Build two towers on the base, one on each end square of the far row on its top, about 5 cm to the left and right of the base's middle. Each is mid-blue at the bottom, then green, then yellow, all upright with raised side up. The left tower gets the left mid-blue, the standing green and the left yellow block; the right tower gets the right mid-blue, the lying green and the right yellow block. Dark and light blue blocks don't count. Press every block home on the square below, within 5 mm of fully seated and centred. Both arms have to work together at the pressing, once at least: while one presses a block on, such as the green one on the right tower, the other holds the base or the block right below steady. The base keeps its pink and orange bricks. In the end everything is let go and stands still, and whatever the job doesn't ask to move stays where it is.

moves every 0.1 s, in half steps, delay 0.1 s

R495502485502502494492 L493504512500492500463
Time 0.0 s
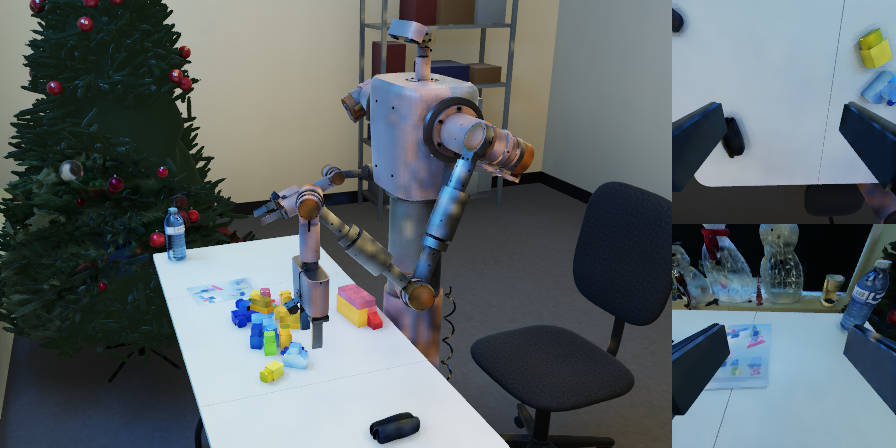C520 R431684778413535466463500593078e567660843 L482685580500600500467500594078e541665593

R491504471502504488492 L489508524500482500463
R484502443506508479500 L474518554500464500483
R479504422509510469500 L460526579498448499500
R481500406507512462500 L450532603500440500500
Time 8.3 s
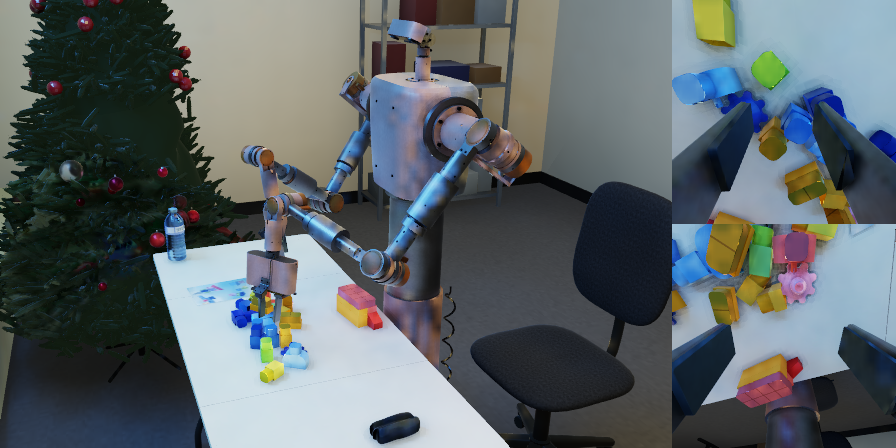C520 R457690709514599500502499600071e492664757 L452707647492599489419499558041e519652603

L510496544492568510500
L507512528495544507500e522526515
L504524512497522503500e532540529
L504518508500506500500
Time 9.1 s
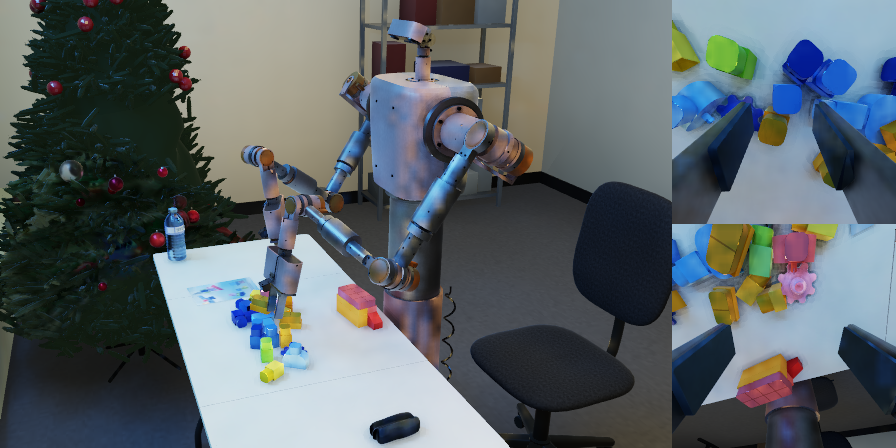C520 R457690709514599500502499600071e492664757 L455710655482598490451500587041e523657607

L498504499505500491500
L494506498511502483500
L487510495518500468500e476482525
L482514496525500456500e458462534
L485516499525498460500
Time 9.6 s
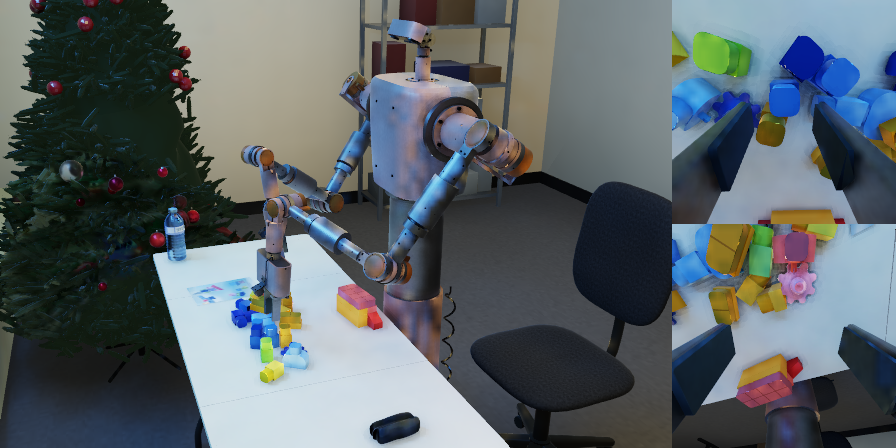C520 R457690709514599500502499600071e492664757 L453712654499600500452500588041e520654609

L490518498520498469500
L498530499508498484500
L505540504e496494494
L507538505e502500490
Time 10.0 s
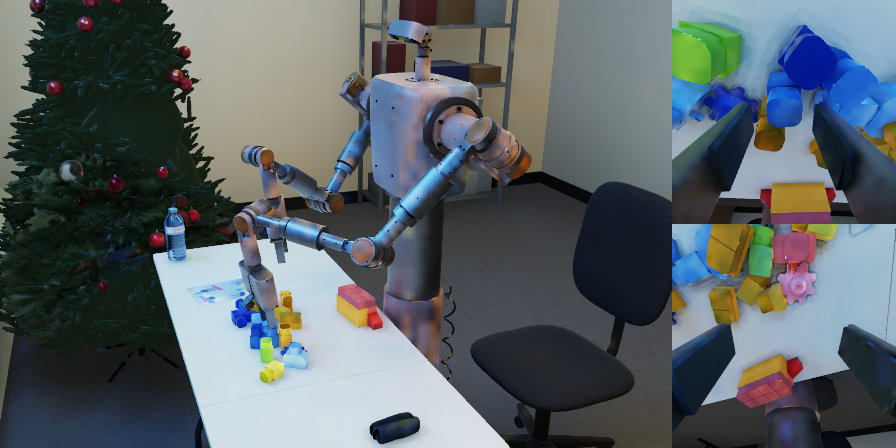C520 R457690709514599500502499600071e492664757 L451716655517598511452499588041e513648613

L508534501
L504518499500500500494
L502506501500500500494
hold
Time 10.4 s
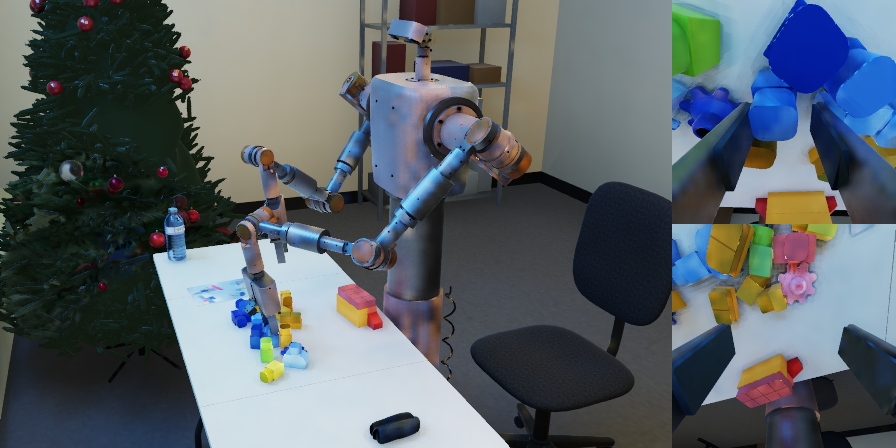C520 R457690709514599500502499600071e492664757 L452721656517598511452498588037e514648613

hold
hold
hold
L501500498501500498481
L501500498500500500481
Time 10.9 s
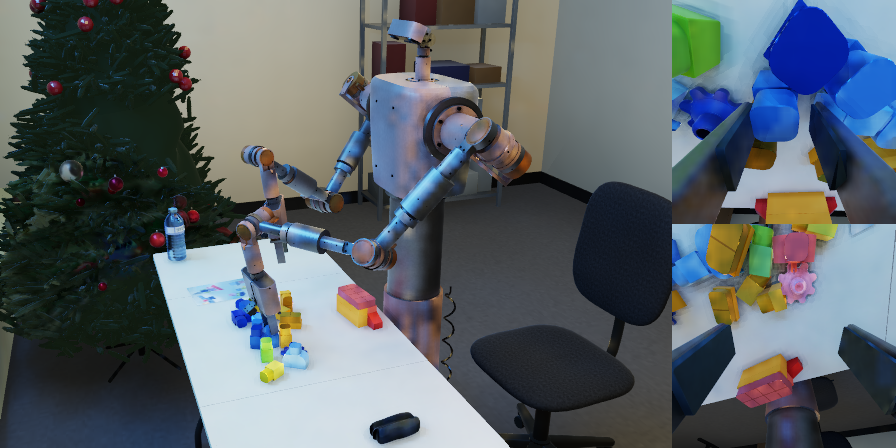C520 R457690709514599500502499600071e492664757 L452722656517598511452499588025e514648613

L500500500500500500492
L500500500500500500492
L500500500500500500492
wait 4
R500500500500500500468 L500484500
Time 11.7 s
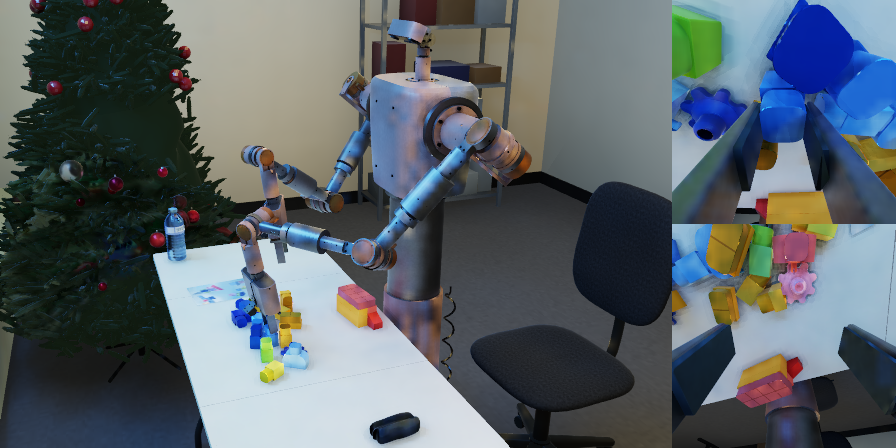C520 R457690709514599500502499600071e492664757 L452722656517598511452498588025e514648613

R500500500500500500468 L500470500
R498504493500510500487 L500442500
R495506483500518500500e478500513 L500420500
R489514466499536497500e482496504 L516406502
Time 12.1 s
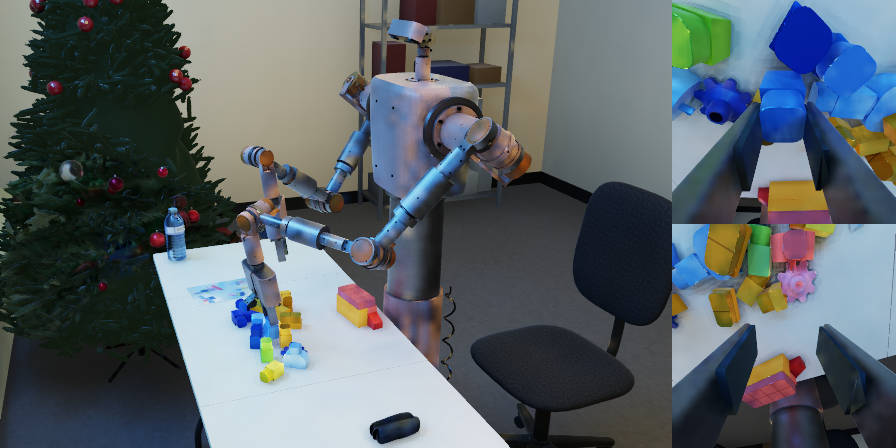C520 R458690707514599500507499600040e492664757 L453713656518598511452499588025e513647612

R481520453499552497500 L536398500
R481524442499562497500 L573432505e525520460
R481526436499566497500e480490497 L604468508e549546460
R479526435497568497500e477490500 L618492520
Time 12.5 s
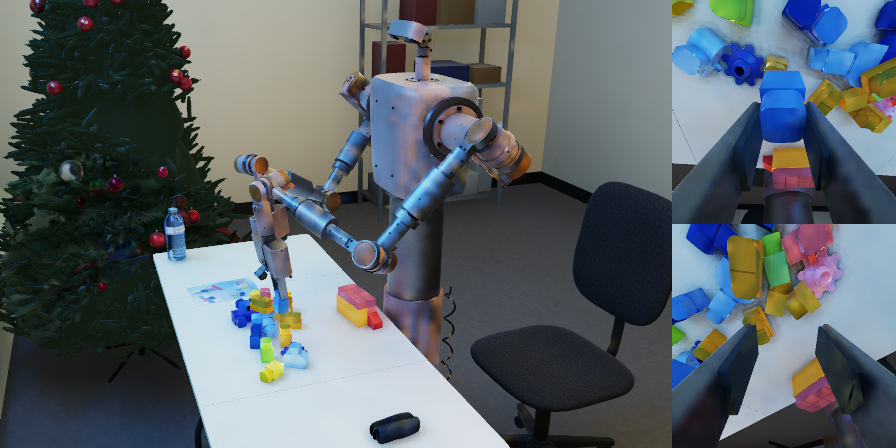C520 R454695697514599493548499588039e489662756 L463696657516598512451498587025e516648607

R476528436499568497500 L619506529
R476528436499568497500 L614508548
R476528436498568499500 L609506557
R479528435496566499500 L603506567e554554556
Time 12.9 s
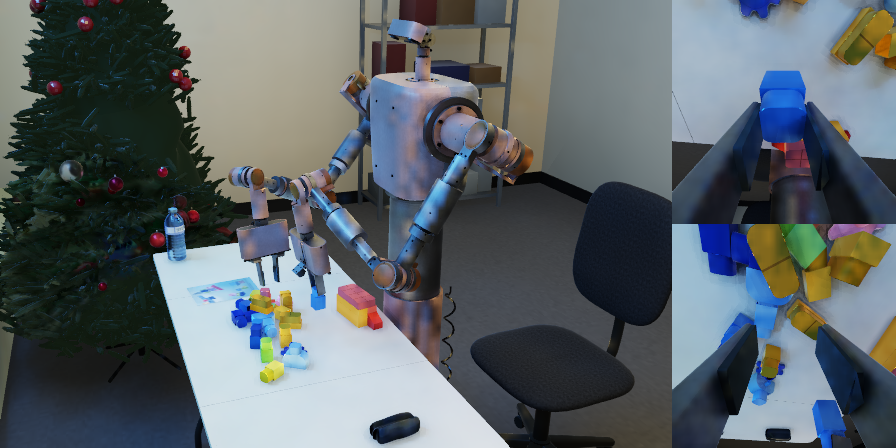C520 R448701683510598485586499550039e486660755 L487697664517598511451499587025e527660606

R479528435496566499500 L598504576500500500490e555552571
R479526441497562501500e469482497 L590504580
R481524446499556502500 L583504577
R486516463500538500500 L557504555
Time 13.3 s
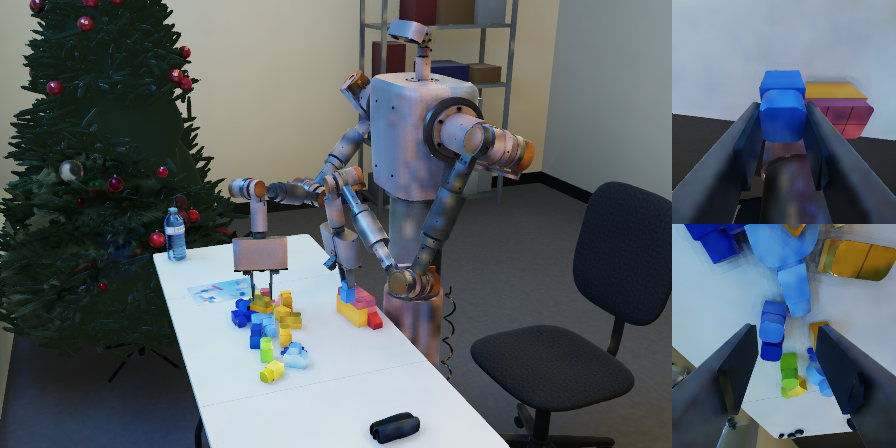C520 R445706669502598479600499502039e482657754 L506698678517598510450500586025e537669617

R491510478499522502500 L536502535e530518545
R495504490499510502500 L516500514e523514532
L506500506
hold
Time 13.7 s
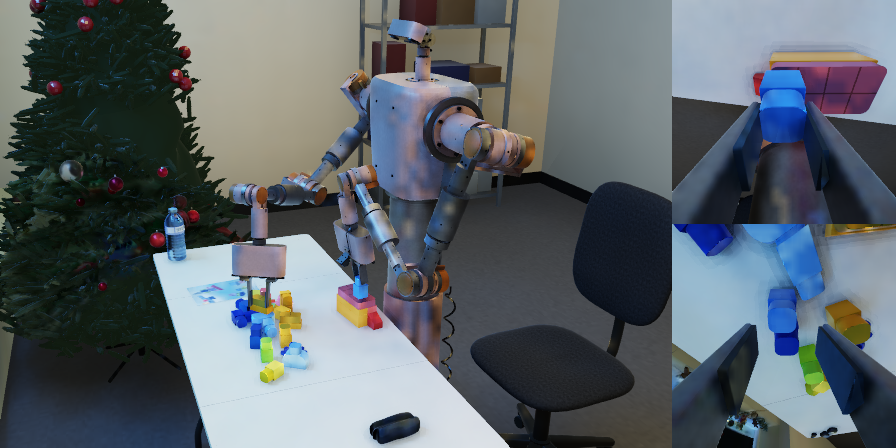C520 R443708665498598479599500486039e479655753 L513699685517598510450500587025e542672624

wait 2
R497518497 L500508500
R496532494503500499500 L502516501503502499490
R496548494 L502516501
R495556492 L500514500e517510511
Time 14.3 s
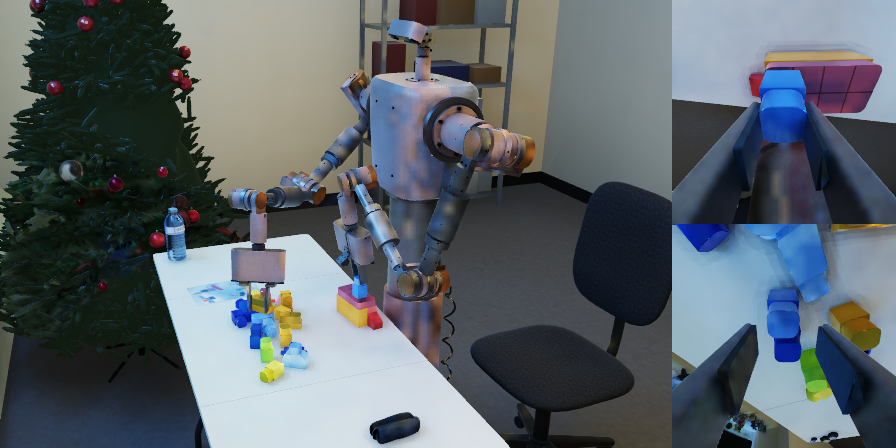C520 R442712664498598479599499487039e478655753 L513700686517598512452498587025e542673625

R496550492 L501514498e520510514
R500540494 L502512501
R499520497502500501495 L502512501
R499506502502500501495 L500512500
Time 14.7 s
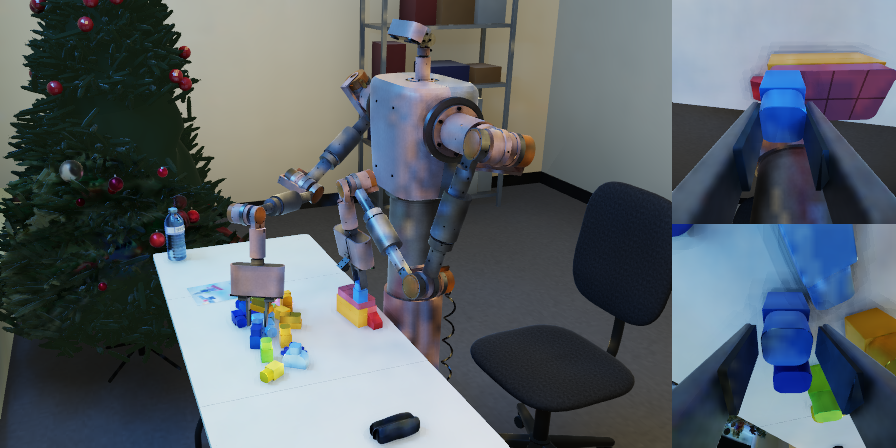C520 R442722662498598480599499487036e477653752 L513703685518598512451498587025e546674625

R500500500500500500480 L500514500
R500500500500500500481 L500516500e519508513
R500500500500500500491 L500516500e522510516
R500500500500502500492 L501514503
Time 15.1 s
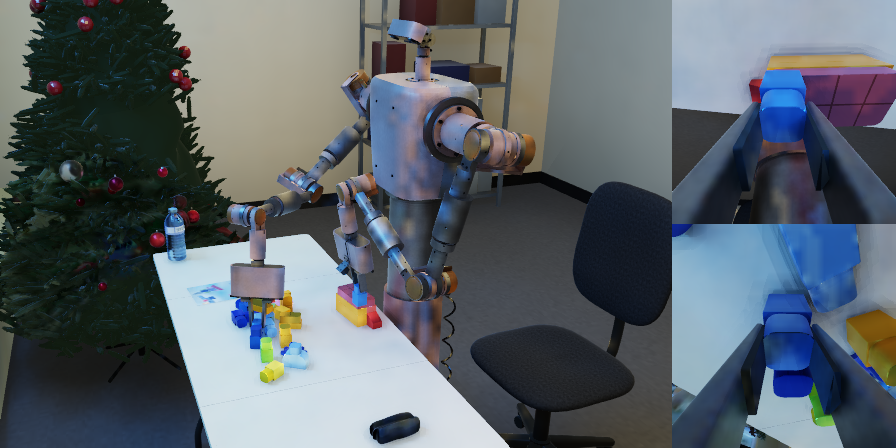C520 R442722662498598480599500487025e476653752 L513706685517598512452498588025e547675626

R500500500500500500492 L500512500
L501514498
L501508498
L502502501e509504512
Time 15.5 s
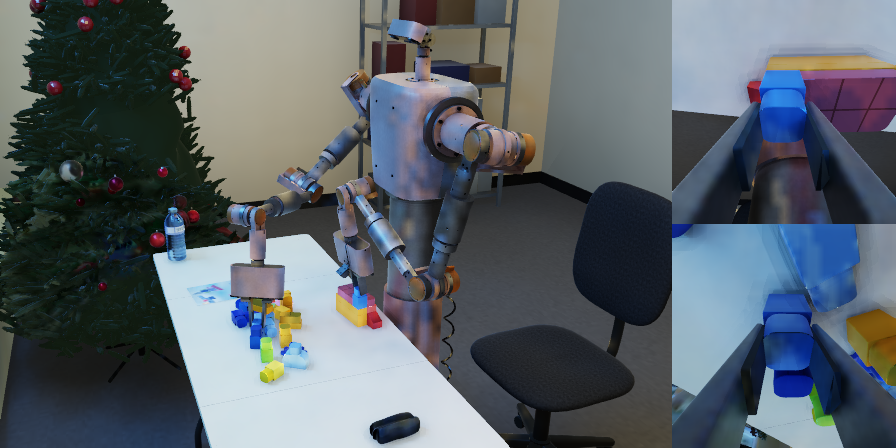C520 R442722662498598480599499487025e476653752 L513707685518598512452498587025e549676626

Le509504512
hold
hold
hold
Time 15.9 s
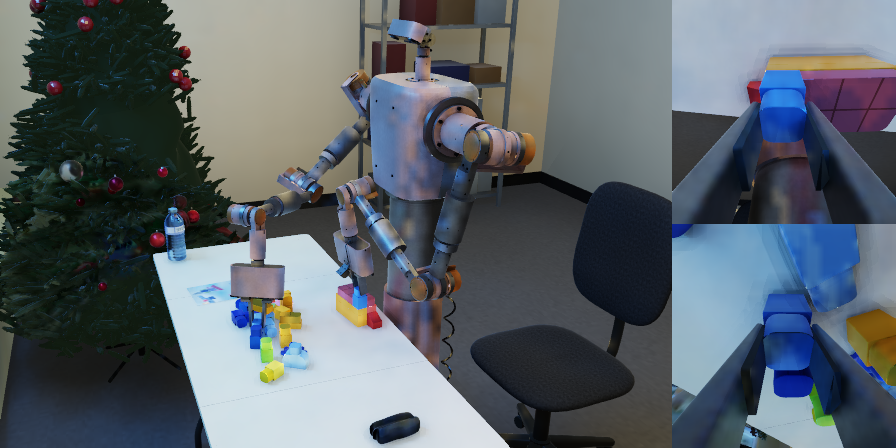C520 R442722662498598480599499487025e476653752 L513707685517598512452498587025e550676627

R500486500 L500502500500500500522
R500470500 L500502500500500500522
R506448506 L500500500500500500508
R510430514499496502490
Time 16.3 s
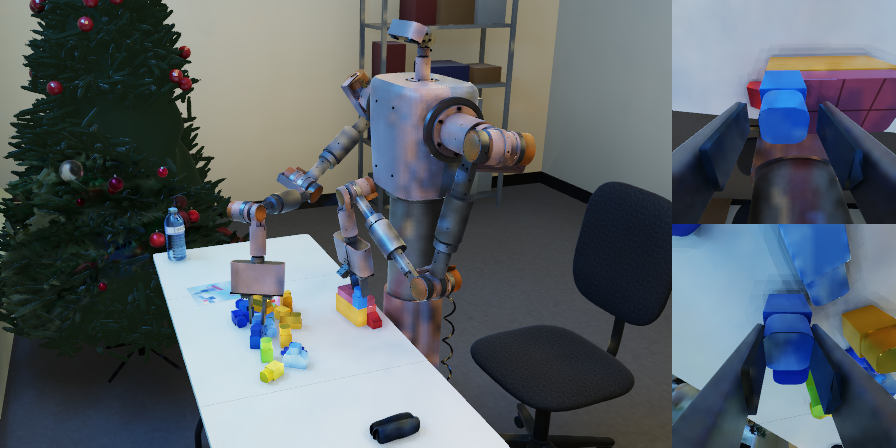C520 R442717662498598480599500487025e476653753 L513708685517598512451498587046e550676628

R534438547499486502490 L496484499e500500517
R555452576498478499490 L494468498e493496525
R570468589498476499490e531562567 L485454488501494498500
R572480594500476500490e540560566 L477444477501492498500
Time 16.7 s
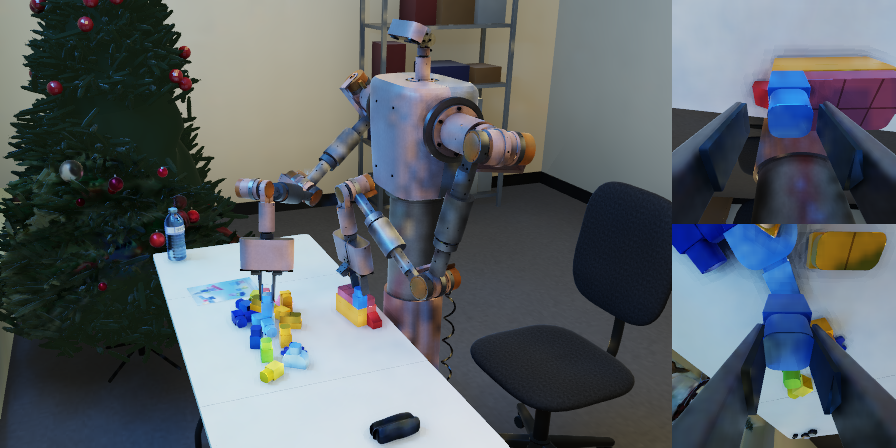C520 R450705673499598479600500498025e476659761 L513705684518598511451499587046e550676629

R581480587500474500490 L458472446504476495495
R586478580500472500490 L441502421507462492495
R595480571500472500490 L429518404508454490500e493496427
R598476563500470500490 L424524400510450489500e490492417
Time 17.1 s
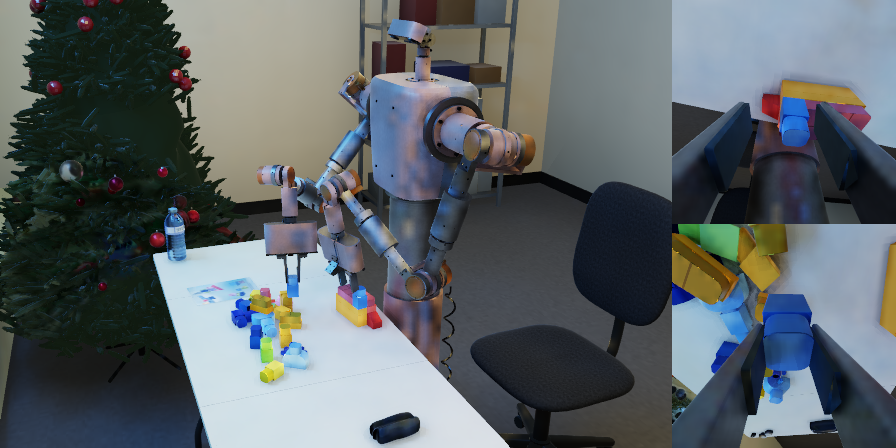C520 R470700692504598479598500520025e484670774 L501700670520596521432498573043e547674625

R605478551500470500490 L415524399512448490500
R611478540500470500490e545522512 L412524404512444490500
R605486532500472500490 L408526413514442492500
R598494523500474500490 L402526418515442493500e484482445
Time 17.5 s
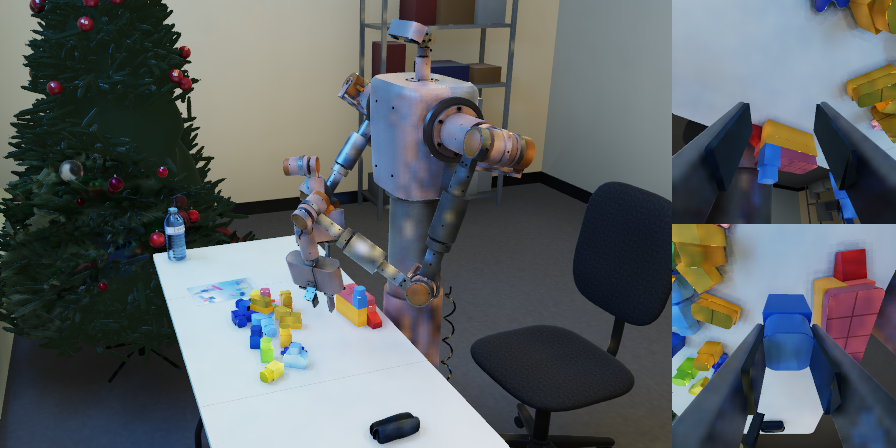C520 R491696702508598481591500541025e491674779 L483706651514592537409498541043e545672613

R565510515500482500490 L398526424515442495500e479478446
R533522508500492500490 L395528426515444495500
R514514503 L400526440516448497500
R504506501 L407522451515450499500
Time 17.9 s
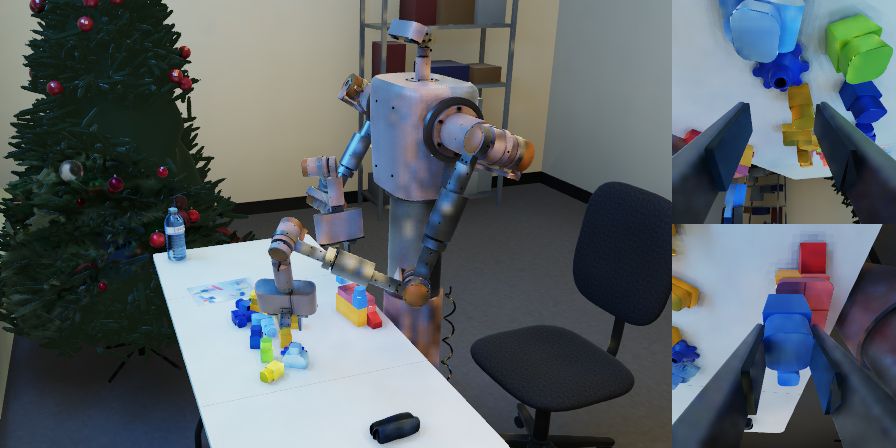C520 R501698704510598482587500549025e495676780 L462712636499587550400499500043e541669606

L435514468511464500500e488488481
Re485496505 L460510481506478500500e494490476
Re485496505 L482504491502492501500
L493500495
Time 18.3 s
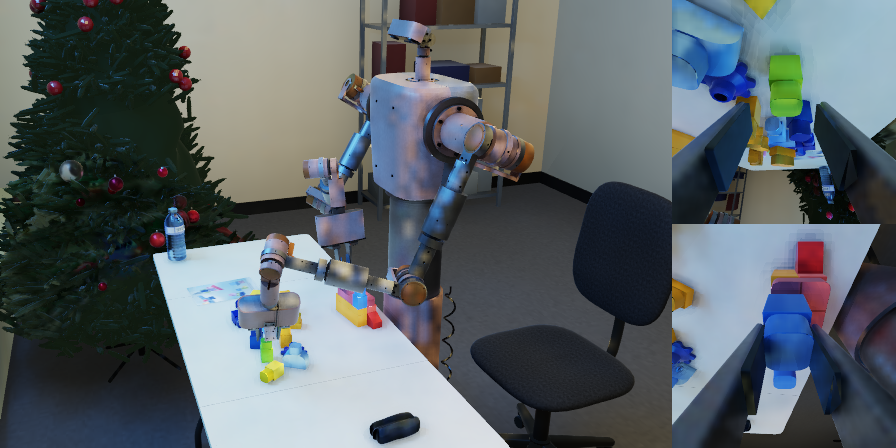C520 R502698704510598482587500549025e495676781 L452714633490584554402500482043e539667604

hold
hold
hold
R495502507 L501516504
R493506512498498499490 L501532509498498499500
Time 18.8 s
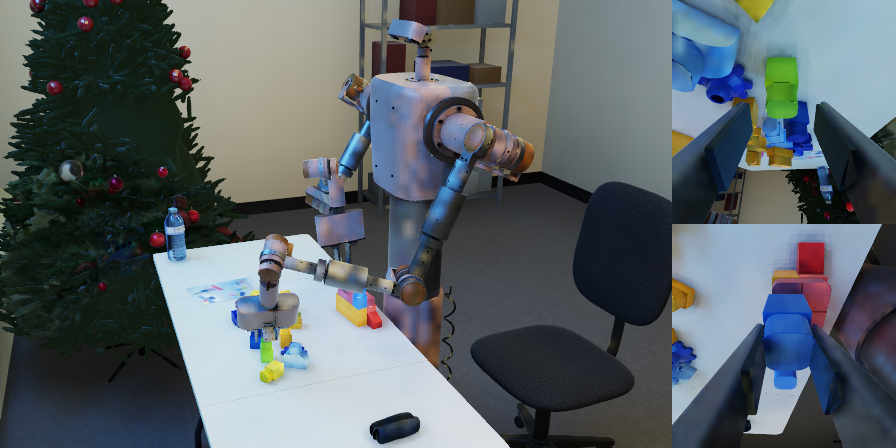C520 R502699704510598483587500549025e494676782 L451714633489584554402500481043e539667604

R495512509 L498544518
R499516504 L496550528e504502499
R501516503 L496544528e503500492
R502514501 L499538521
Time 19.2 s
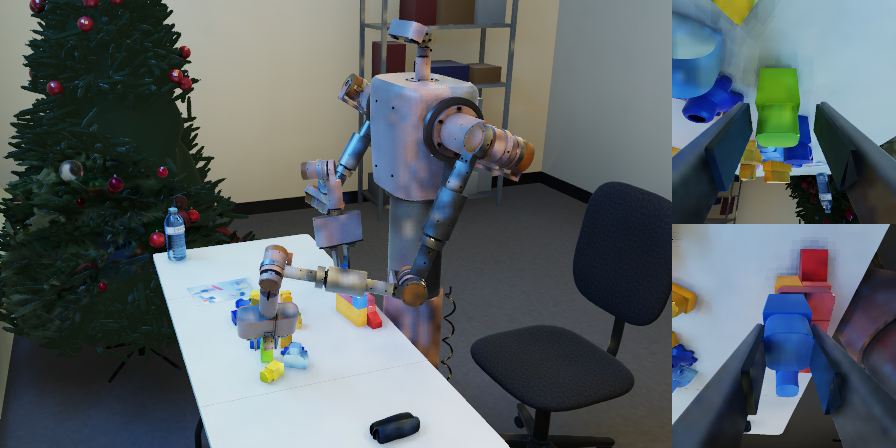C520 R500701705510598481587501550025e494677784 L450723637489584553402499480043e540668604

R500512500 L500520511499500497492
R500512500 L501506504498500499492
R499512502 L499500502500500500479e502496482
R500512500 L500500500500500500480e503494475
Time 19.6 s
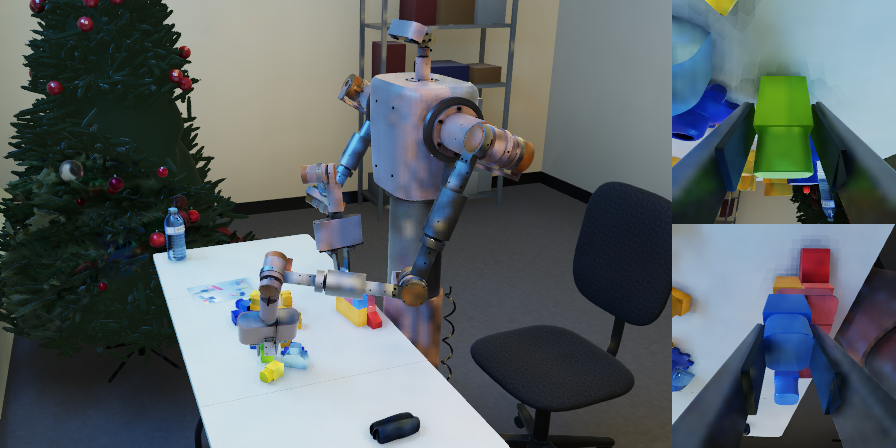C520 R500703705510598481587500550025e494677786 L451727639490584553402501480033e540668604

R500514500 L501500498500502500487
R500516500 L501500498500500500487
R499516502 L500500500500500500487
R502514501
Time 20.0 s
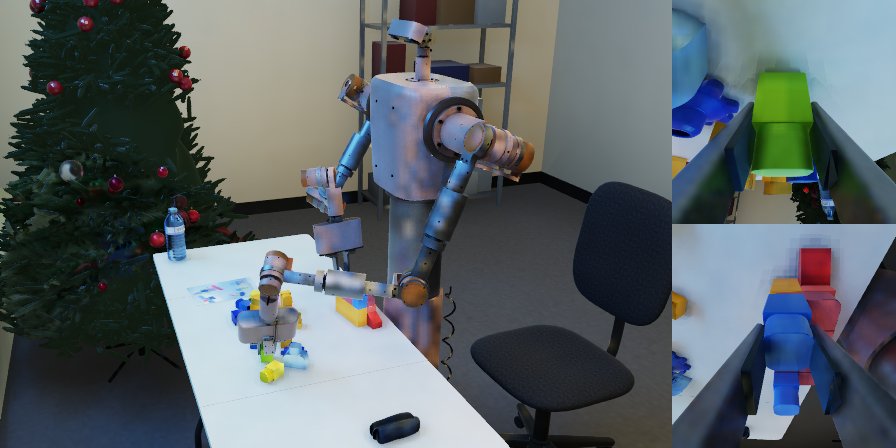C520 R500706705510598481587500550025e495678788 L450727638489585552402500480030e540667602

R502514501 Le501494479
R500514500e490500509 Le502494477
R499508502e489498507
R499504502
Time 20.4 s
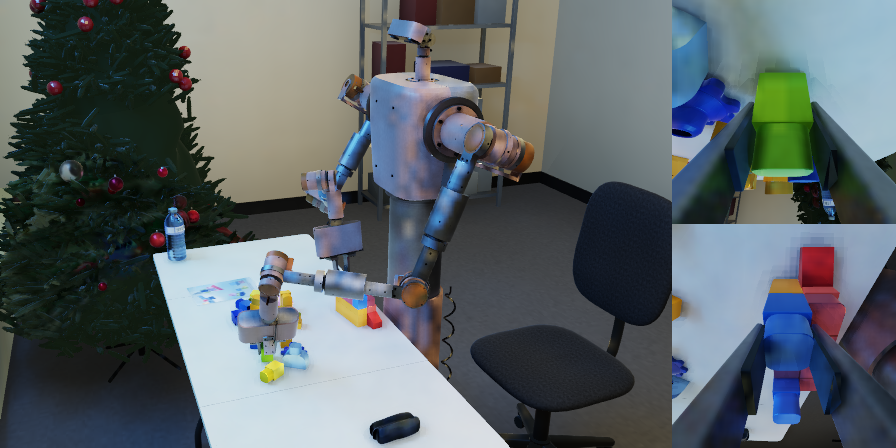C520 R500708705510598481587500550025e494678789 L451727639490584553402500481030e540667600

R499504502
R499504502
R499504502
R499504502
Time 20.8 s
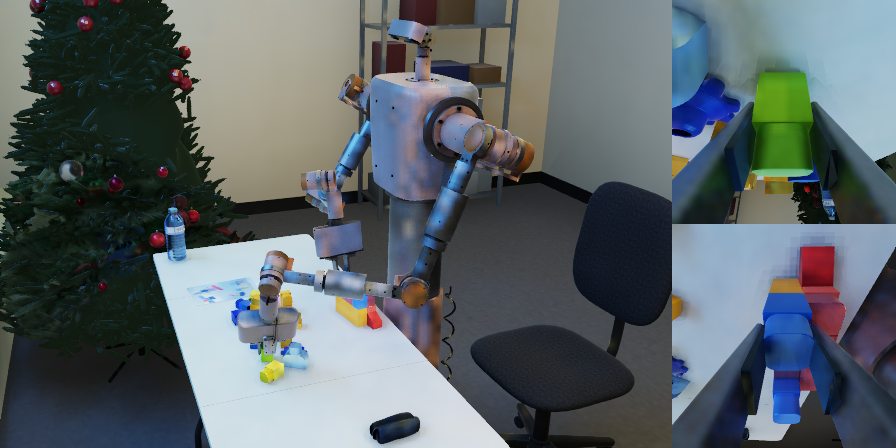C520 R500708705510598481587500550025e494678789 L450727639490584553402500481030e540667600

R499504502
R499504502
R499504502
R499504502502500501522 L500482500
R501504503502500501522 L500466500
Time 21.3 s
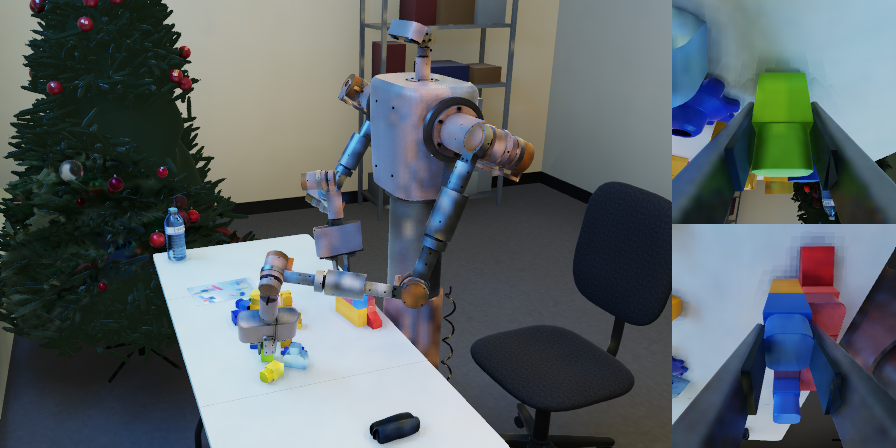C520 R500708705510598481587500550031e494678789 L450727639490584553402500480030e540667599

R502502501500500500508 L513440511500508500490
L528422523500516500490
R499482504 L556424546499532502490
R496464505 L581434564499546502490
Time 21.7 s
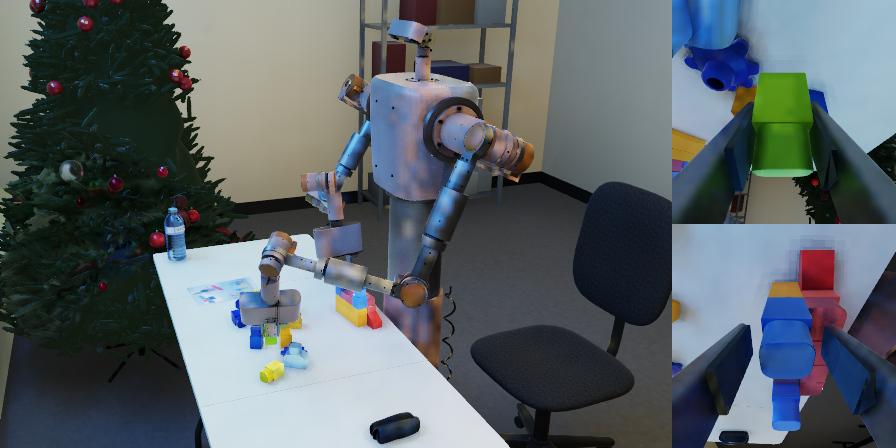C520 R500708706510598482587500550046e493677789 L456712644496585553400500492030e539666598

R483452506500496500500 L593442572499554502490
R470448506499490502500 L596450575500554500490
R432474494497472501470 L598452576500554500490
R397502486498458499470 L600454575500556500490
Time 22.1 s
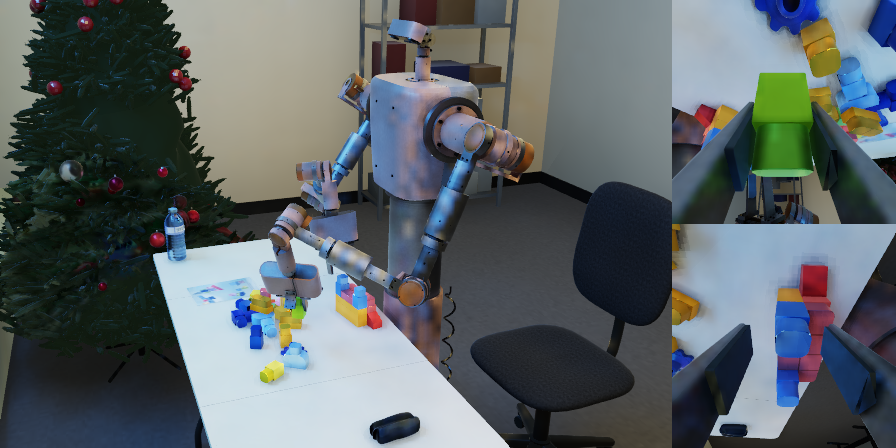C520 R496701707512598483582500557037e488675787 L474702656514585551403501526030e538666599

R374516484502454501489 L599454579500556500490
R368520484502450501500 L597454578499556502490
R365520485502450501500 L598456576499556502490e472490530
R365520485502450501500 L600460577500556500490e469488538
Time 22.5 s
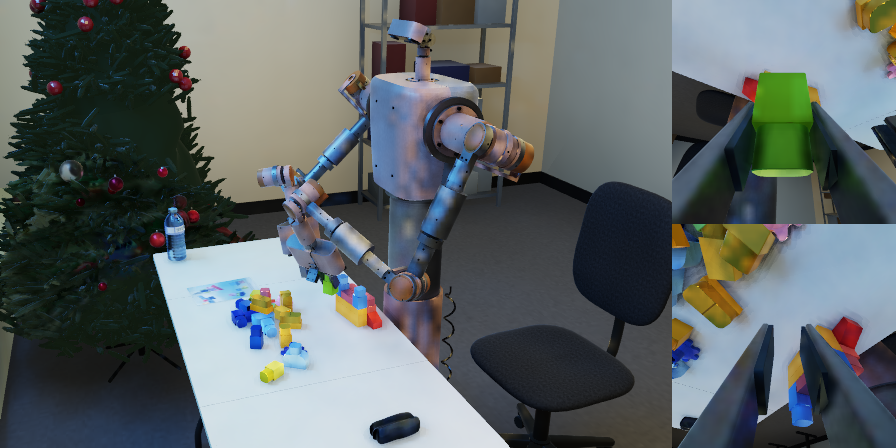C520 R471703703517598488555501584017e470666785 L495693672533585541422501562030e534665605

R376520485502454501500 L587488566500548500490
R386520486502458501500e454448462 L571512556502540501490
R421512490502470501500e476466466 L543528533500524500490
R451506493501486498500 L518536515498510499490
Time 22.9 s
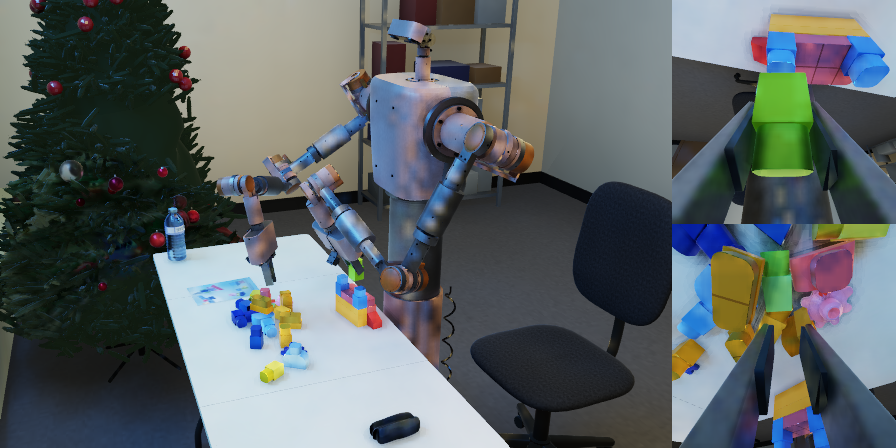C520 R447708701519598496522500597017e457655781 L512691684544585529446500584030e531664612

R478502496501492498500 L505524504
R492500499 L502508501
hold
hold
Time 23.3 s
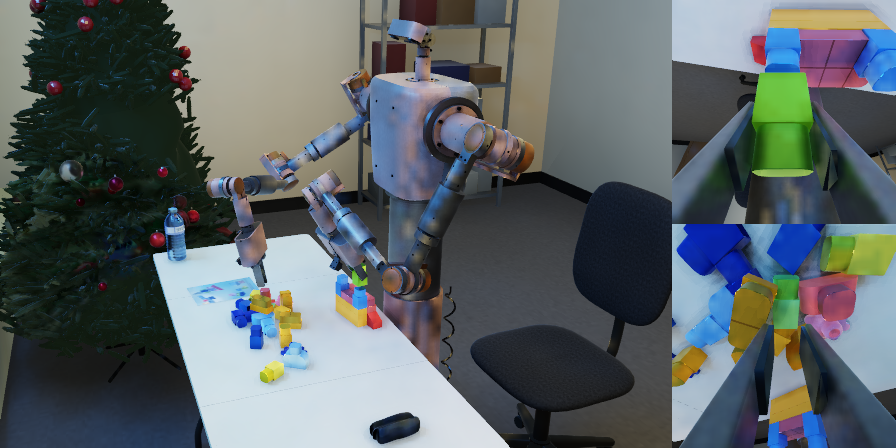C520 R442708700520598497517500599017e456652778 L513695685546585527448501586030e532665613

hold
R509510499 L502506501502502501490
R515518499 L502512501
R524534498 L502514501
R532548499 L501514498
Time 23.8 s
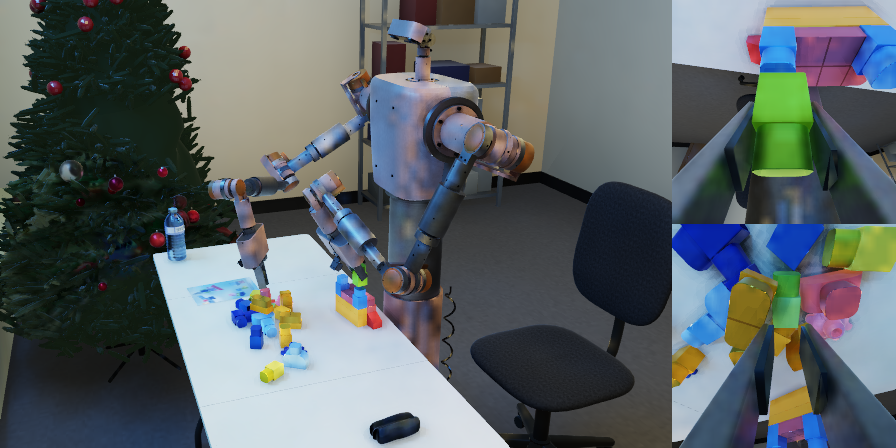C520 R444710700520598497517500599017e457653778 L513696686545585527449499586030e532666614

R527550501 L501512498e514510509
R517544500 L500512500e515512512
R508536501 L501512503
R504530501e516514502 L500512500
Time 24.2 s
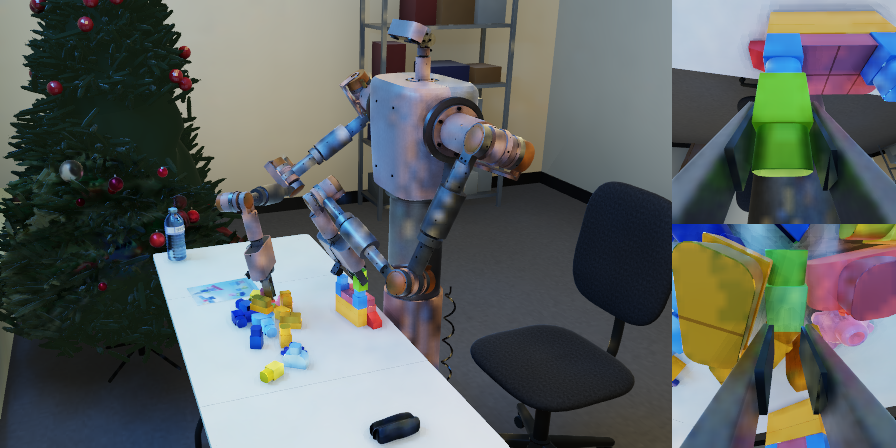C520 R448720700520598497517500599017e461657779 L514700685545585527449500586030e535667614

R500518500500502500522e513510500 L500512500
R503506499498502499522 L500514500
R501500498498500499505 L500514500
L500514500e514510509
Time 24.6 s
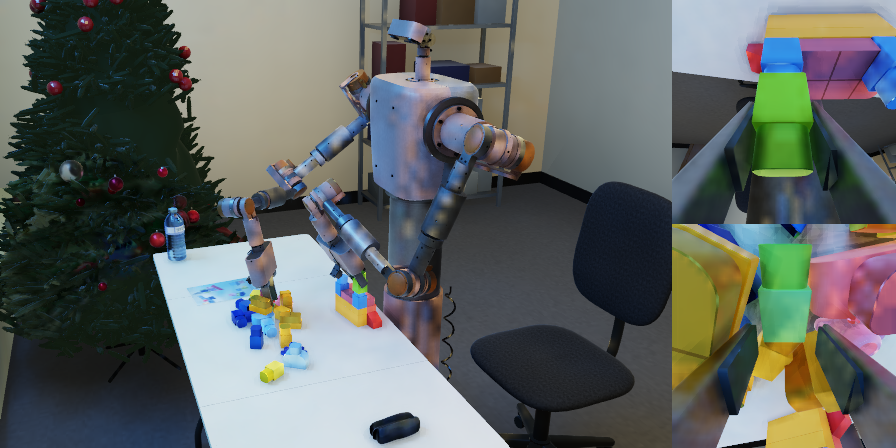C520 R449723700520598497517500599039e463658779 L513701686545585527449499586030e535668615

R499506497 L500516500e516510510
R499512496 L502514501
R497516497 L500508500
R496516499 L500504500
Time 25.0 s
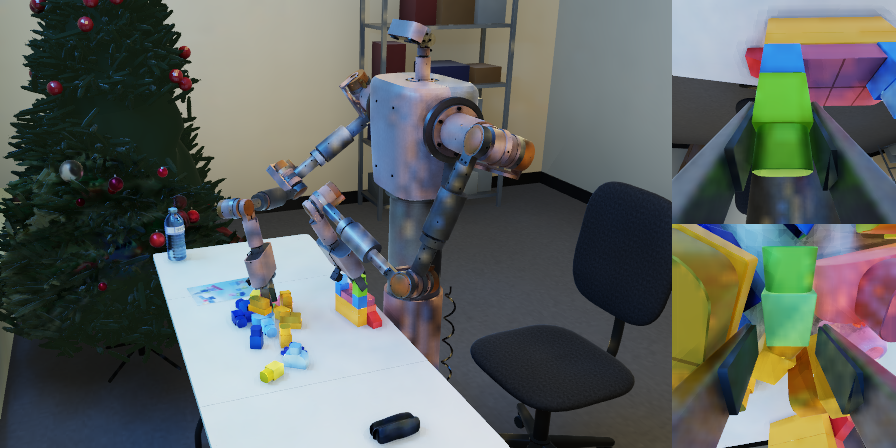C520 R448724699520598496517501598039e463658779 L513704686545585527449499586030e537669616

R494512500
R493510502
R493506502
R496504501
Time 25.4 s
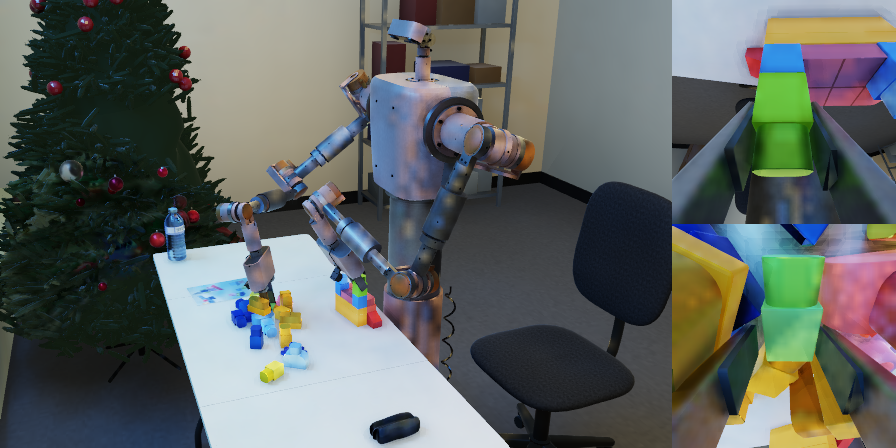C520 R447727699521598496517500598039e463659778 L513704686545585527449499586030e537669616

R498502499500500500477 Le508506507
R500500500500500500477 Le508506507
R500500500500500500486
R500500500500500500486
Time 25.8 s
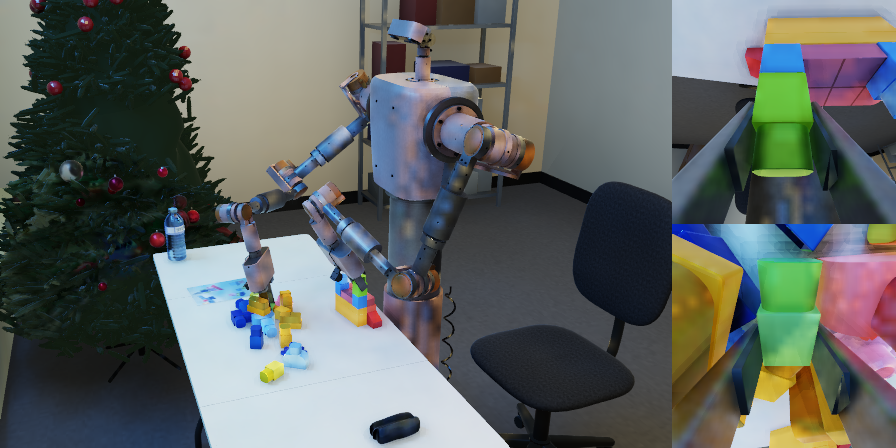C520 R447727699521598496517500598030e463659778 L513704686545585528449499586030e538670617

R500500500500500500486
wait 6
R500490500 L499502502501500503517
R500480500 L499502502501500503517
R500474500 L500502500500500500506
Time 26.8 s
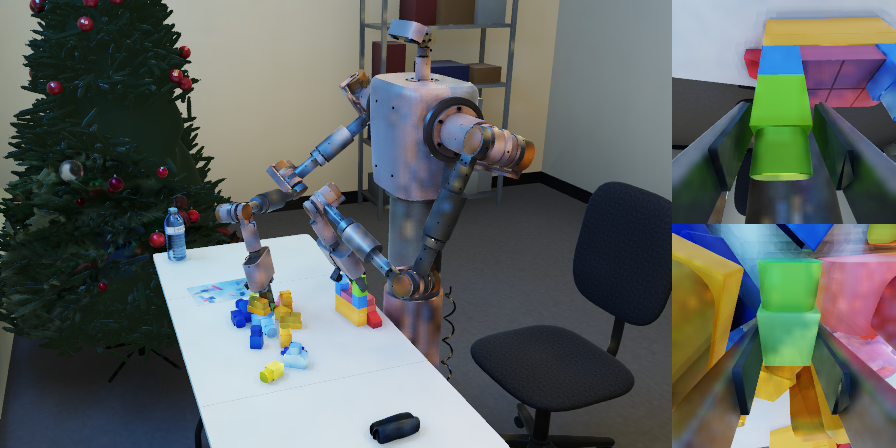C520 R447726699520598496517500599030e463658778 L513704686545585528449499586046e538670617

R500472500
R498454499 L491484495
R498436499 L484470490
R504408501500492506490 L472450483
